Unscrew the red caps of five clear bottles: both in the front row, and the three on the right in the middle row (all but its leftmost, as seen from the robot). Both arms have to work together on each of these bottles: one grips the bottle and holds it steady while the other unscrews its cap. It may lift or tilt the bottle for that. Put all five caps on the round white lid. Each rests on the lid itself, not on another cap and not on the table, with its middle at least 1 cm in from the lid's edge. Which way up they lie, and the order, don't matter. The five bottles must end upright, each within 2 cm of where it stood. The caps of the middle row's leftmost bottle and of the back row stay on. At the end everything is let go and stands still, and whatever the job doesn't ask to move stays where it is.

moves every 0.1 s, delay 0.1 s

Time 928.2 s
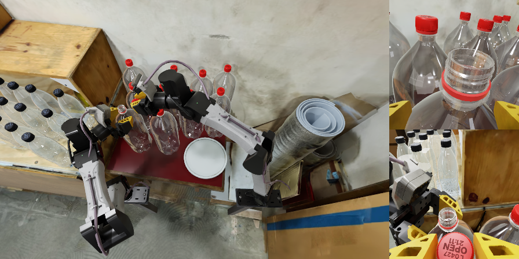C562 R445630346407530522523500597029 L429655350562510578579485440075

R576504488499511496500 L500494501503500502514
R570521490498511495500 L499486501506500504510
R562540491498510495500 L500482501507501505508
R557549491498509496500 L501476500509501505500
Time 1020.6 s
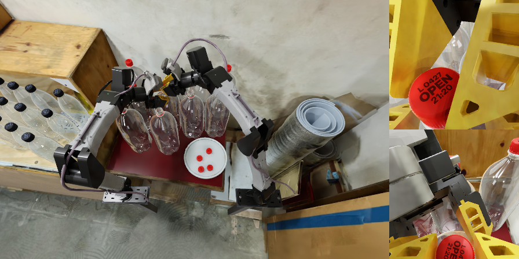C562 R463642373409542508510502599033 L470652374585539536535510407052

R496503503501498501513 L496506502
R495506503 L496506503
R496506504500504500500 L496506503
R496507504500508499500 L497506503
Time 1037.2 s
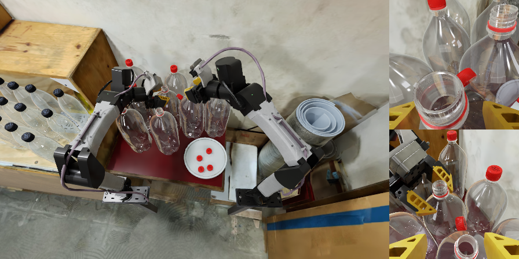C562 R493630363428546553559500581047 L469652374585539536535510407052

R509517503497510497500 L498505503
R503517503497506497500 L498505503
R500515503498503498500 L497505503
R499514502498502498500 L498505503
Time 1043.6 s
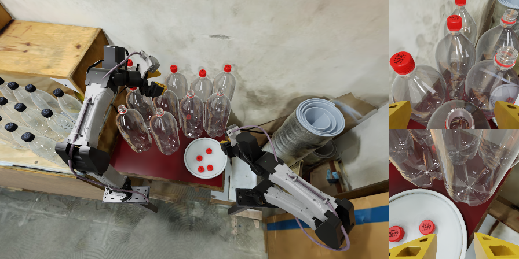C562 R534693338462563568587500549030 L467636377581546537541501409073

L502468492510504496500
L501477493507503496500
L500486494504502497500
L499488495504501498500
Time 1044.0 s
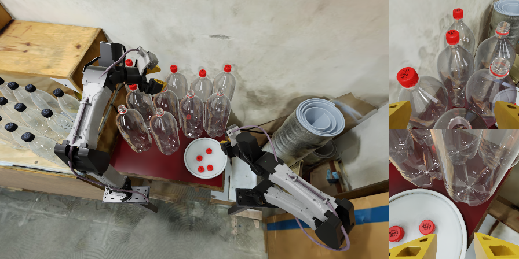C562 R534693338462563568587500549030 L468630377583542537538506408073

L499490495503500499500
L499492497
L499496499
hold
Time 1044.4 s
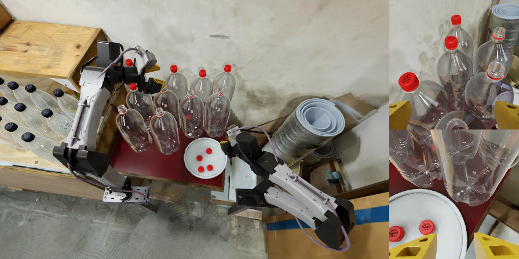C562 R534693338462563568587500549030 L467628375584540537538508408073

L500502501
L500502501
L500502501
L500502501
L500502501
L500502501
L500502501
L500502501
L500502501
L504503499498498501500
L509504498497497502500
L518504493495494503494
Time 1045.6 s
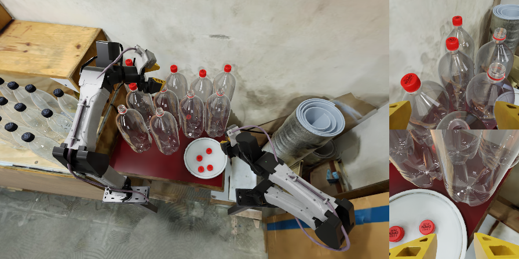C562 R534693338462563568587500549030 L467627376583540539539508408073

L526504488493492503494
L530505485492490504491
L530510485490488504493
L528518489489487504491
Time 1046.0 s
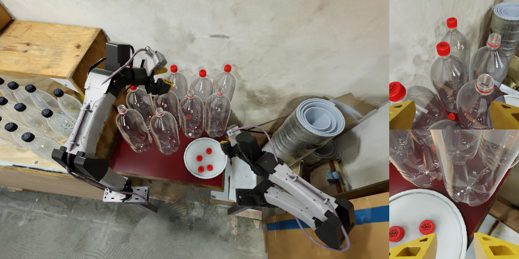C562 R534693338462563568587500549030 L477626371580543541542507410063

L526523491489487505494
L523525492490487505493
L521523493491488504495
L514519495493490503500
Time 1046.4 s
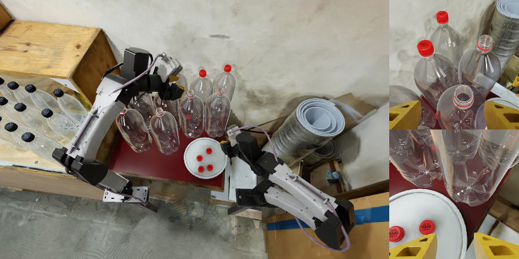C562 R534693338462563568587500549030 L487630366575550543549502413053

L509515496494492503500
L504512498496495502500
L502510499497497502500
L500509499497498502500
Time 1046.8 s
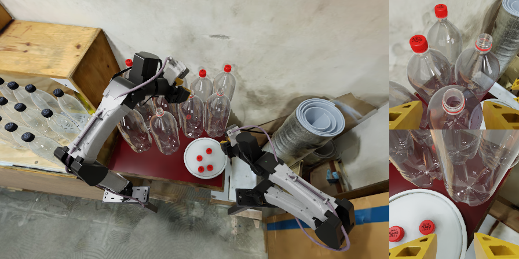C562 R534693338462563568587500549030 L490632365572552546554500416052

L501509498498499502500
L501509498
L502509497
L501508498
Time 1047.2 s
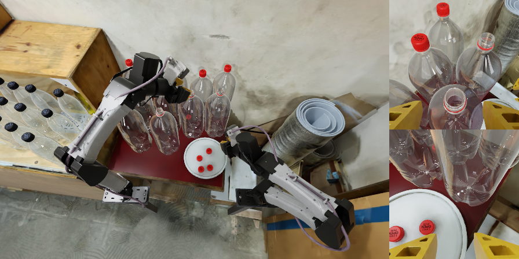C562 R534693338462563568587500549030 L490633365571553547555500417052

L500505498
L500502499
hold
hold
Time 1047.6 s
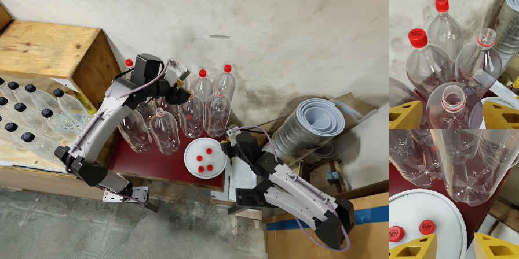C562 R534693338462563568587500549030 L490634365570554546555499417052

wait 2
L501502501
L503505502
L508510505
L512513509
L513516511
L513521512
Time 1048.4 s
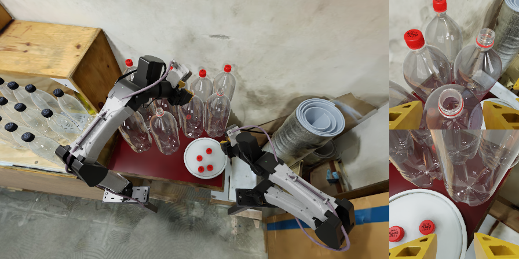C562 R534693338462563568587500549030 L492636365571553546555500416052

L511523511
L509524511497499501500
L507522510497499501500
L506519509497499501500
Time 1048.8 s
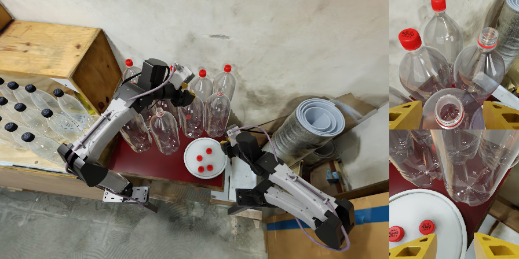C562 R534693338462563568587500549030 L494639367571552547555500417052

L505515507498500502494
L505513507498500502494
L504511507499500501488
L504511507499500501488
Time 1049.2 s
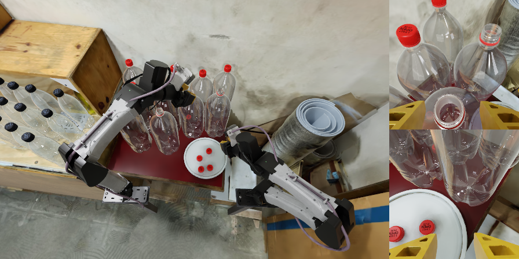C562 R534693338462563568587500549030 L495641367571553547555499417045

L504511507498500501488
L504510506499500501488
L504508506499500501488
L502506504499500501489
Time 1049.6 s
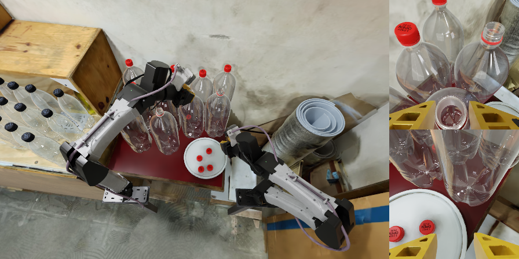C562 R534693338462563568587500549030 L495642368571553547555499417027

L501505502499500501491
L501505502499500501494
L501505502499500501494
L501505502499500501504
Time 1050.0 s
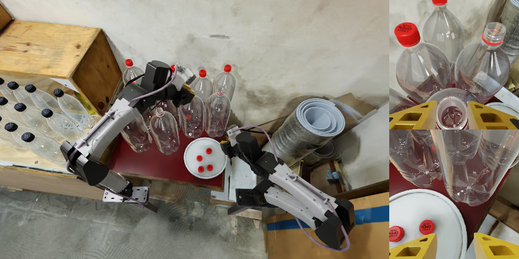C562 R534693338462563568587500549030 L495642368571553547556499417025

L501505502
L501504501
L500504501
L500504501
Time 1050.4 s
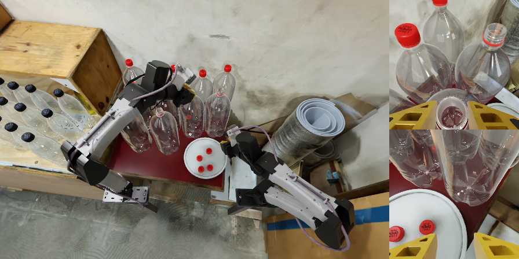C562 R534693338462563568587500549030 L496642368571553547556499417025

L500504500
L500504500
L500504500
L500504500
L500504500
L500504500
L500504500
L500504500
L500503500
L500502500
L500500500
L500498499
L500495498
L500491498
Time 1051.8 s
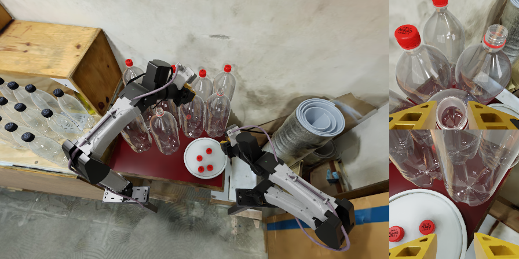C562 R534693338462563568587500549030 L496642369571553547556499417025

L499488497
L499485495
L499482494
L499479494
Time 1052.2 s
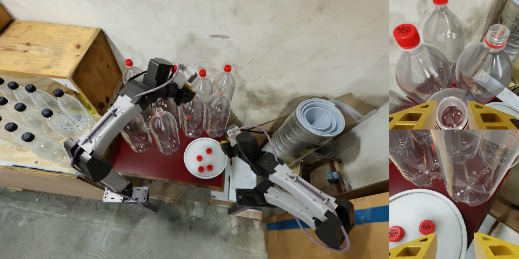C562 R534693338462563568587500549030 L496642369570555546556499417025

L499475494502500498500
L499473494503500497500
L499471494504500496500
L499468494504500496500
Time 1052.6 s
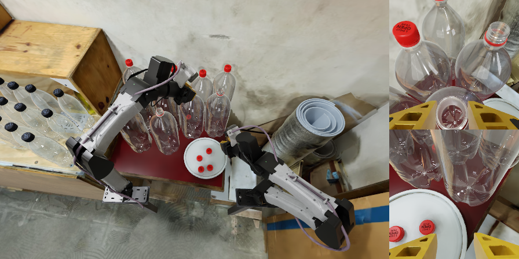C562 R534693338462563568587500549030 L496642369568558544556498417025

L499466493505500495500
L499465494506500494500
L499465494506500494500
L499464494506500494500
